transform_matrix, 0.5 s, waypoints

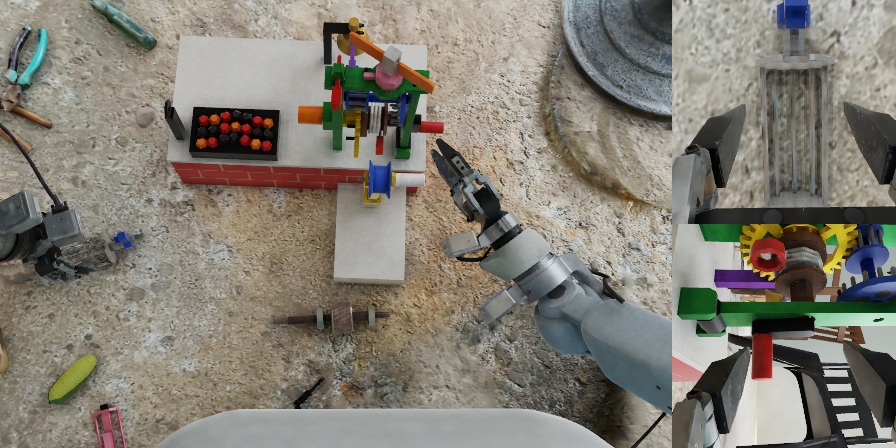R 479 -135 201, 80 59 10, -13 1 99, 63. L 373 403 43, 11 -31 -95, -94 -34 0, 65. Camera 104 12 1201, 26 0 -97, -1 -100 0
right matrix: -0.584 -0.132 0.801 0.479 0.807 0.006 0.590 -0.135 -0.083 0.991 0.103 0.201; gripper: 0.063
left matrix: 0.325 -0.940 0.107 0.373 -0.888 -0.342 -0.307 0.403 0.325 0.005 -0.946 0.043; gripper: 0.065

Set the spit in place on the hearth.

right matrix: -0.583 -0.133 0.802 0.478 0.808 0.007 0.589 -0.135 -0.083 0.991 0.103 0.201; gripper: 0.064
left matrix: 0.326 -0.940 0.106 0.377 -0.890 -0.342 -0.302 0.395 0.320 0.004 -0.947 0.014; gripper: 0.066
